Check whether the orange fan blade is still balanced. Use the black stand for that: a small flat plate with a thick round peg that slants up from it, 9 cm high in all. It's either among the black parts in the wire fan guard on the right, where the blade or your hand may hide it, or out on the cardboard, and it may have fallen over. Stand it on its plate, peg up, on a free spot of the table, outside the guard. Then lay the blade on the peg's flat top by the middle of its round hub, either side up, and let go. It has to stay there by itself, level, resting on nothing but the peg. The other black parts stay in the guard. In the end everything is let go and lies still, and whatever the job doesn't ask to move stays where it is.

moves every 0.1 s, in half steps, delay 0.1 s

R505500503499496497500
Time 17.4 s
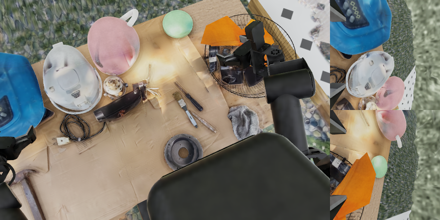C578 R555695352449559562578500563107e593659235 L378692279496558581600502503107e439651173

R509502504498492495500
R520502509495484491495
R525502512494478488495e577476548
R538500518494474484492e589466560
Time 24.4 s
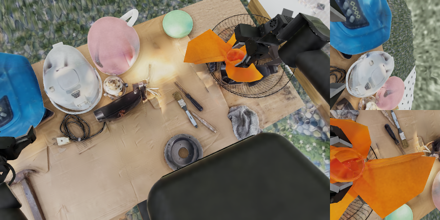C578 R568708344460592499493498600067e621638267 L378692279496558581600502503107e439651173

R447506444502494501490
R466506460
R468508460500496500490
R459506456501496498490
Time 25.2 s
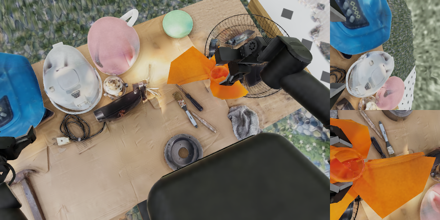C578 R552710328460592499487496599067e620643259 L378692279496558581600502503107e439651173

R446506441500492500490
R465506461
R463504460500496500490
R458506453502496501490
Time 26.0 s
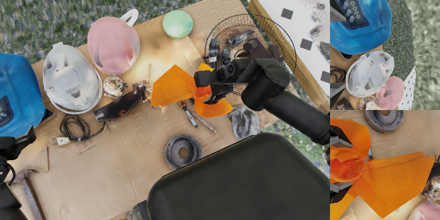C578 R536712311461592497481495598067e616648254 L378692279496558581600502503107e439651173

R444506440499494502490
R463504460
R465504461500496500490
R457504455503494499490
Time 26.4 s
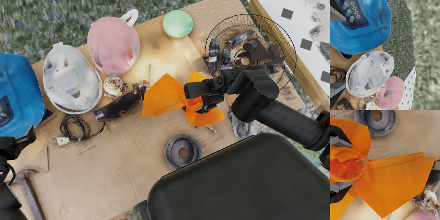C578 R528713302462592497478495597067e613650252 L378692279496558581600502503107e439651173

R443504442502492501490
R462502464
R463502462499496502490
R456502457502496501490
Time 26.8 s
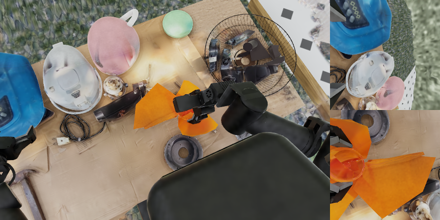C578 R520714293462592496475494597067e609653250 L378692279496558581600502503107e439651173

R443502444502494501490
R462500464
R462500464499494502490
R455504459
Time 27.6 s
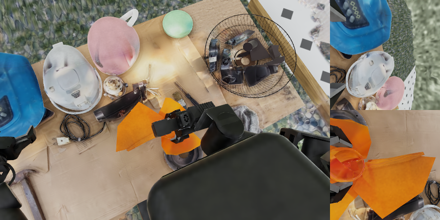C578 R504716276462592495469492595067e597657246 L378692279496558581600502503107e439651173

R445504443500494500490
R464502465
R464502465500494500490
R456506457
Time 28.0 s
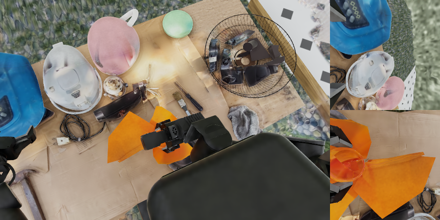C578 R496717268463593495466492594067e591659243 L378692279496558581600502503107e439651173

R445504443502494501490
R464502463
R466508464500494500490
R459514461e462502500
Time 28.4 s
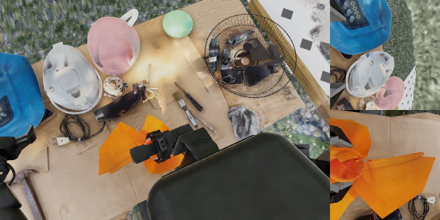C578 R488718259463593494463491593067e584660241 L378692279496558581600502503107e439651173

R448514446500494500490e454502498
R466508468
R472516471502496501490
R469526472503496499490
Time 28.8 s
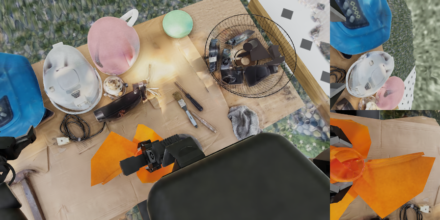C578 R480721252463593494461490592067e578661239 L378692279496558581600502503107e439651173

R470526461
R478520472
R485520480e486498511
R488520483500498500490e490498517
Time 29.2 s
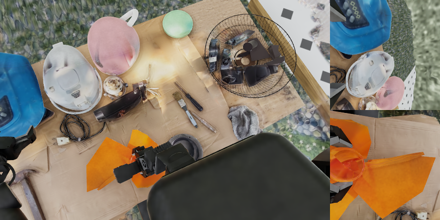C578 R475726245463593492460492591067e573661238 L378692279496558581600502503107e439651173

R491516496
R491514496
R493512492
R494510493
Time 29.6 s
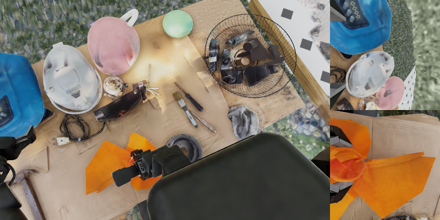C578 R474729244463593494459490590067e571661239 L378692279496558581600502503107e439651173

R496512494e496498514
R497514496e496498518
R499510506
R500506504
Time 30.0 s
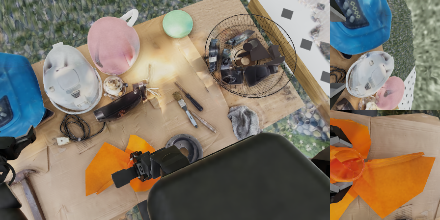C578 R473731244463593493459491591067e571660240 L378692279496558581600502503107e439651173

hold
hold
hold
R497504501500498500490
R498508499
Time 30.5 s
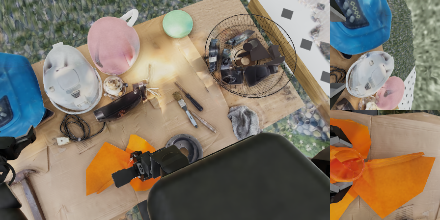C578 R473732244463593493458491590067e571660240 L378692279496558581600502503107e439651173

R500512500
R498512499
R500514500e498498513
R501514498e498498514
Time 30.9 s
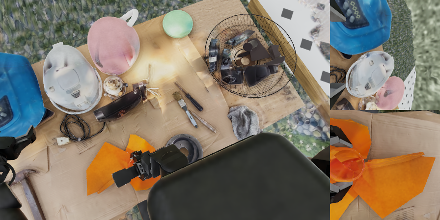C578 R473735243463593492458491590067e570660241 L378692279496558581600502503107e439651173

R502514505
R501514503
R500500500
R500500500500500500490
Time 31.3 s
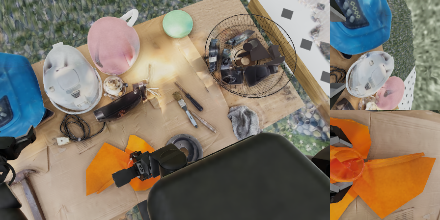C578 R472736244463593493458490590067e570660242 L378692279496558581600502503107e439651173

hold
hold
hold
hold
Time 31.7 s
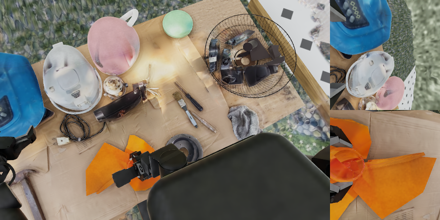C578 R472736243462592493458490590067e570660242 L378692279496558581600502503107e439651173

R500500500500500500524
R500500500500500500524
R500500500500500500521
R502500501500500500507
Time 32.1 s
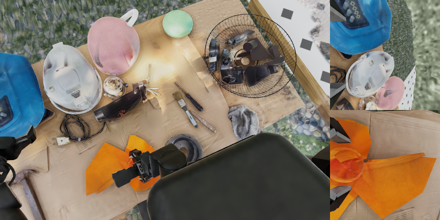C578 R472736244462592493458490590089e570660242 L378692279496558581600502503107e439651173

hold
hold
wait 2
R500488500
R500474500
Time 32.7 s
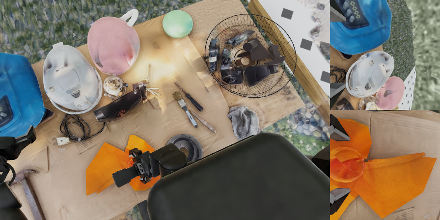C578 R473735244462592493458490590090e570660242 L378692279496558581600502503107e439651173

R505458504502504501500
R509448513502508501500
R520452523501516503500
R530456534503522504500
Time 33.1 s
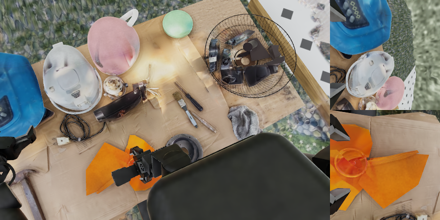C578 R474725246461592496464489593090e573660242 L378692279496558581600502503107e439651173

R543474545503530504500e541502488
R547486549504534506500
R536496531501522503500
R537498529499524502495
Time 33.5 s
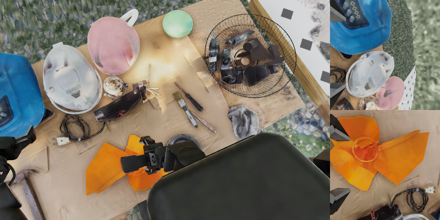C578 R483722255459591506483486598090e580661239 L378692279496558581600502503107e439651173

R543494545503532504495
R537500533502524501500
R537500529501524503500
R543494545503532504500
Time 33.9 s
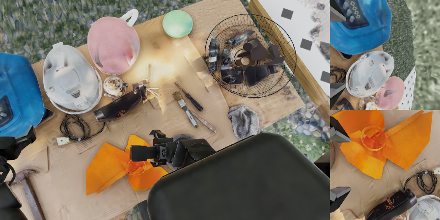C578 R489720263458589516502483599086e585661233 L378692279496558581600502503107e439651173

R536498531501524503500
R535498530501524503500
R543496540502530505500
R534498532501522503500
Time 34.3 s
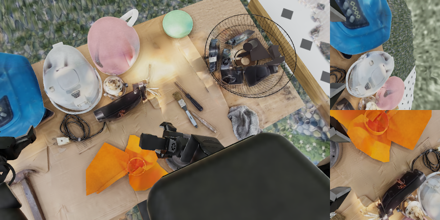C578 R497719272460588527522481596086e588660225 L378692279496558581600502503107e439651173

R536498531499524502495
R541492544502532505495
R534496532501524503500
R535498528501524503500
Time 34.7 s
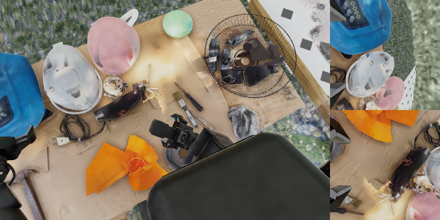C578 R505718279464587534539481590081e588658218 L378692279496558581600502503107e439651173

R544494543503532504500
R536498532501524503500e503496488
R534498532500524504500e504498495
R546494548503530504500
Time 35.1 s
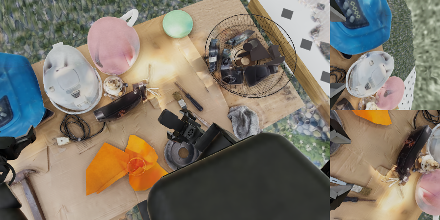C578 R512718287468585542555481581081e587657214 L378692279496558581600502503107e439651173

R536494537503524504500
R534496532503524504494
R542496542503532504494e487498490
R534498532501524503500e498502504
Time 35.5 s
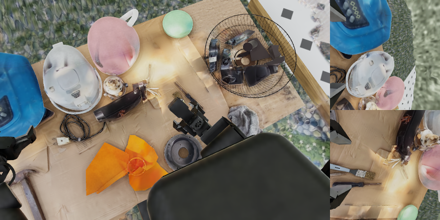C578 R520716295476583550571481567077e585657211 L378692279496558581600502503107e439651173

R536494537503524504500
R543492549505530504500
R535494539503522504500
R537492540503524504500
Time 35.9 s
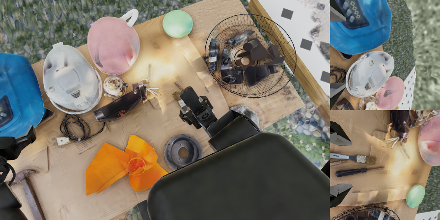C578 R527716303483582554582481554076e585657212 L378692279496558581600502503107e439651173

R541490548505532504500e504506524
R533492542504524502500
R536494541504522502494
R542494547502530505494
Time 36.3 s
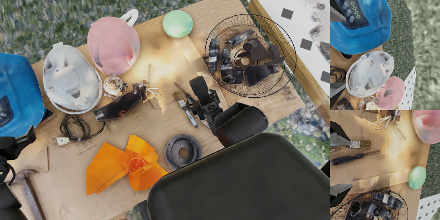C578 R534714310491581558591483537074e585658215 L378692279496558581600502503107e439651173

R537494540503524504500
R536492541504524502500
R542494547503530504500e502506528
R534494540503522504500
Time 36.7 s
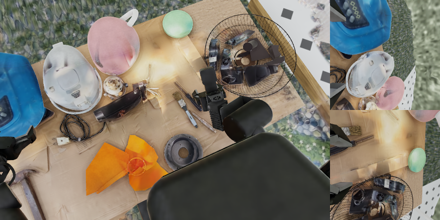C578 R542713318501580561597485517070e584659218 L378692279496558581600502503107e439651173

R536494541504524502500
R542494547505532504500
R531494537503522504500
R533496538503522504494
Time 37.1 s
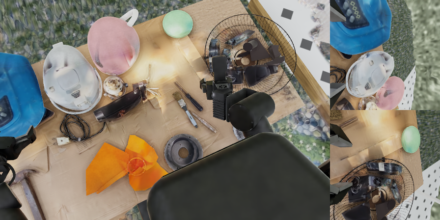C578 R550712326511578561599487500070e584660223 L378692279496558581600502503107e439651173

R541494548505532504494e499504535
R533494538504524502500
R533494538503522504500
R542494547502530505500
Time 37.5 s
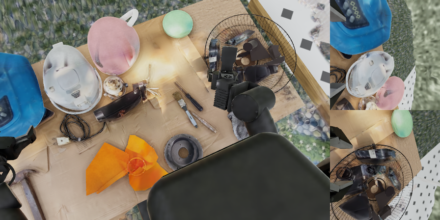C578 R557711334520577560598489481065e583660228 L378692279496558581600502503107e439651173

R532492540503522504500e503502535
R529492541503522504500
R542494547503530504500
R528492538505524504500
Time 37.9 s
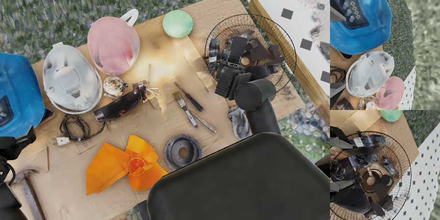C578 R566710342530577556592492462065e582661234 L378692279496558581600502503107e439651173

R528492538505524504500e506498538
R538496545503530504500e505498549
R530494539502520501500
R525492536503520504500
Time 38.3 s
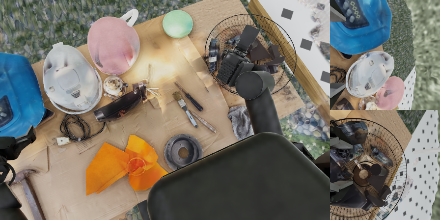C578 R572709349538576552584495447065e581661242 L378692279496558581600502503107e439651173

R533494538503524504500e504494542
R531492537503524504500e514492544
R517494524502512501500
R508496520502508501500
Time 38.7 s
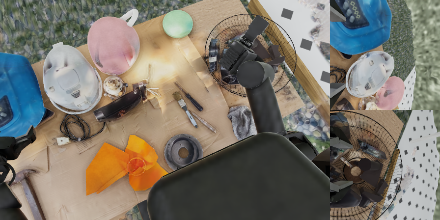C578 R579708355544577547575498434065e582660248 L378692279496558581600502503107e439651173

R511498519502510501500
R515496520502512501500e522492528
R510496516501510503500e529492527
R510494516503506499500
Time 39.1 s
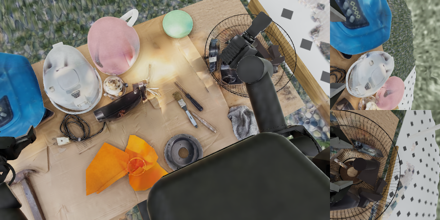C578 R582708358546577544570499428065e583659252 L378692279496558581600502503107e439651173

R504498511
R505498509500504500500
R506498512500506500500e515492520
R509496513502508501500e518492522
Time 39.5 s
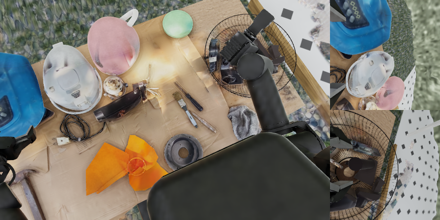C578 R583708360548577543567500425065e584658255 L378692279496558581600502503107e439651173

R505496509
R498498504
R496500503
hold
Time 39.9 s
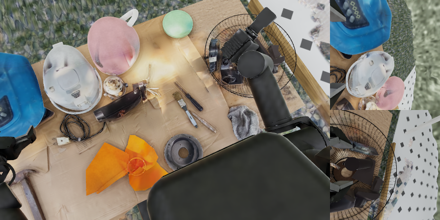C578 R584707361549576542566500424065e586657257 L378692279496558581600502503107e439651173

hold
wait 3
R505514504
R509530509
R514542513498498499500
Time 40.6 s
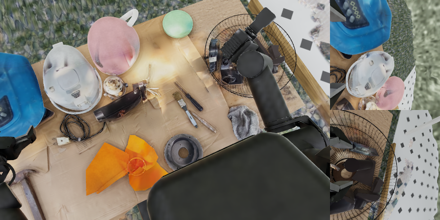C578 R584710362548576543566501425065e586657258 L378692279496558581600502503107e439651173

R514542513
R513536510e511492519
R506520505e515492514
R507516508
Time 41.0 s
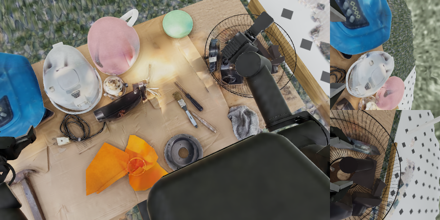C578 R587717364548577543566500425065e587656261 L378692279496558581600502503107e439651173

R506518507
R506518505
R506514505
R505512504
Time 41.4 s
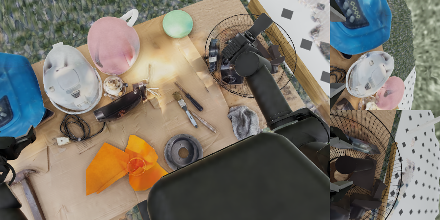C578 R588721366548577543566500425065e587655263 L378692279496558581600502503107e439651173

R505512504e513494510
R505512504e514492513
R506510505
R501506503
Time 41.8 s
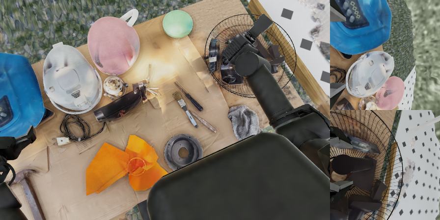C578 R589724366548577543566500425065e588654265 L378692279496558581600502503107e439651173

hold
hold
R500500500500500500460
R500500500500500500460
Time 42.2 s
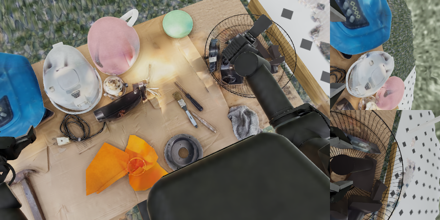C578 R589724366548577543566500425054e588654265 L378692279496558581600502503107e439651173

R500500500500500500460
R500500500500500500464
R500500500500500500464
R500500500500500500464
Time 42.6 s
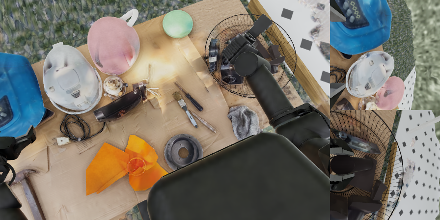C578 R589724366548577543566500425037e588654265 L378692279496558581600502503107e439651173

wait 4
R500486500
R500474500
R502444501
R503424499
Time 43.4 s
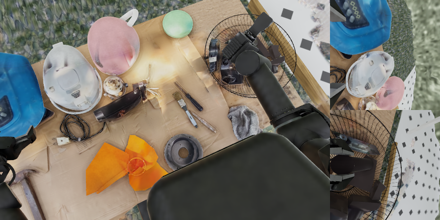C578 R588718366548577542566499425037e590654264 L378692279496558581600502503107e439651173

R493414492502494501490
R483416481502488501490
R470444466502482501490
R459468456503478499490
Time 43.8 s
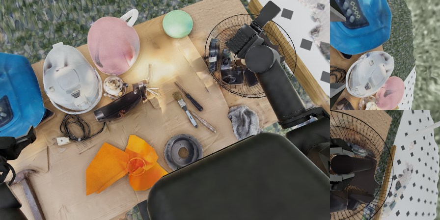C578 R583701362543576548573501432020e597654259 L378692279496558581600502503107e439651173

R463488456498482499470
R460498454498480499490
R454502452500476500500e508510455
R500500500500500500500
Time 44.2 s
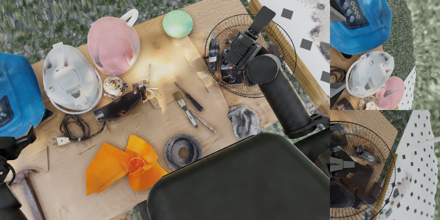C578 R575699355536576554582501443000e599655254 L378692279496558581600502503107e439651173

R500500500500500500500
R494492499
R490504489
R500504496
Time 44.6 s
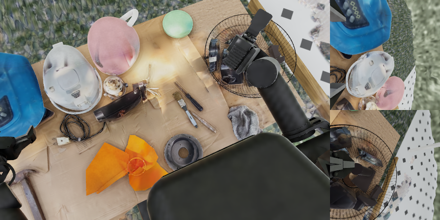C578 R575699355537576554582501443000e599656252 L378692279496558581600502503107e439651173

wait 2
R504506500496502503540
R509510504492504507540
R521516517485512513540
R528518524481516517533
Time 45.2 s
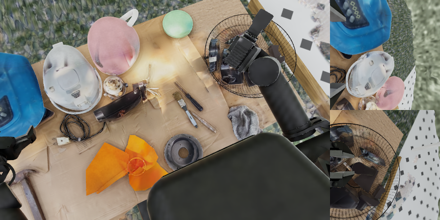C578 R577702356534581547580501440040e598655255 L378692279496558581600502503107e439651173

R532520531479520521521
R534522532476520522511
R534522532476520522500
R536520532476520522500
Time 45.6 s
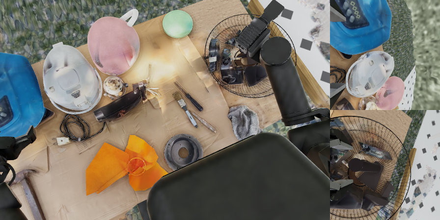C578 R583708360525593528571502430061e595652265 L378692279496558581600502503107e439651173

R534524532479520521500
R530526530480518519500
R522542524487512514500
R517550521494508508500
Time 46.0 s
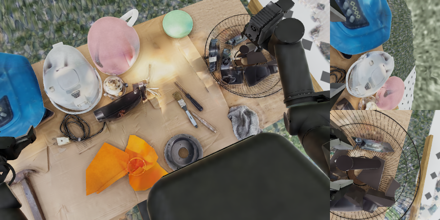C578 R589715366515598513563501422061e593647276 L378692279496558581600502503107e439651173

R508536506494504504500
R505528504
R503532508
R504536502
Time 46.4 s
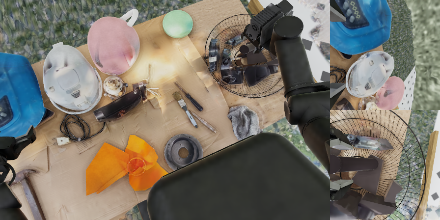C578 R590724367513599510562500421061e592643281 L378692279496558581600502503107e439651173

R501520503
R501516503
R502516505
R504516502
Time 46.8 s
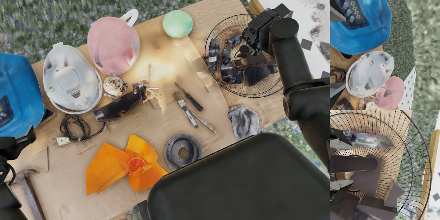C578 R590728367513599510562500421061e591641283 L378692279496558581600502503107e439651173

R501512503
R501510503
R501510503
R501512503
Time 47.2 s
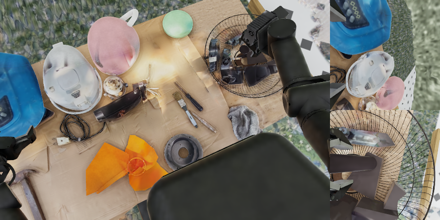C578 R590731367513599510562500421061e590640285 L378692279496558581600502503107e439651173

R501508503
hold
hold
R501498503502500501460
